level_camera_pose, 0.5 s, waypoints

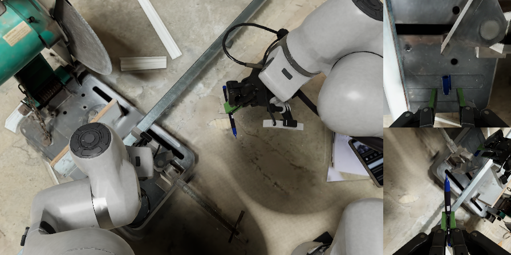R 87 713 319, -49 87 -9, -85 -50 -14, 7. L -165 894 179, 0 100 -3, 80 -2 -60, 34. Camera 1000, 0 93 36, 100 0 0
R522678330451587491415450486007 L459723295500600497580498440034

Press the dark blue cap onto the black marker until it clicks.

R522678330451586491415450486000 L458730296499600500579501439034
